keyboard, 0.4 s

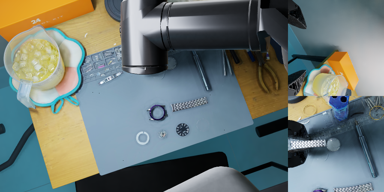R 1 946 243, -1 100 1, 2 1 -100, 17. L -452 795 109, 16 59 79, 97 3 -22, 92. Camera 962, 0 99 16, 100 0 0

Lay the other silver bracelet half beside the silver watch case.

R> r5 x8
